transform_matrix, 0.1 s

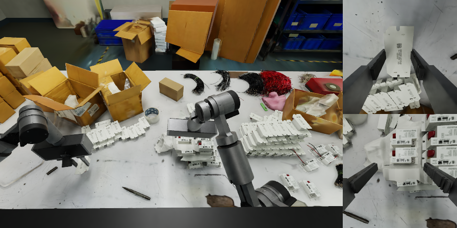R 530 -59 140, 38 5 -92, -4 -100 -7, 76. L 437 367 83, 0 -3 -100, -12 99 -3, 37. Base. Head 0 48. Camera 144 1 716, 67 0 -75, -1 -100 0
right matrix: 0.924 -0.040 0.380 0.530 -0.065 -0.996 0.054 -0.059 0.377 -0.075 -0.923 0.140; gripper: 0.076
left matrix: -0.993 -0.121 -0.005 0.437 -0.120 0.992 -0.028 0.367 0.008 -0.027 -1.000 0.083; gripper: 0.037
base: 0.000 0.000 0.000
head: 0.000 0.837

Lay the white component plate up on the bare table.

right matrix: 0.924 -0.040 0.380 0.539 -0.040 -0.999 -0.009 -0.060 0.380 -0.006 -0.925 0.122
left matrix: -0.994 -0.108 0.008 0.433 -0.108 0.994 -0.013 0.378 -0.006 -0.013 -1.000 0.054; gripper: 0.000
base: 0.000 0.000 0.001
head: 0.000 0.836
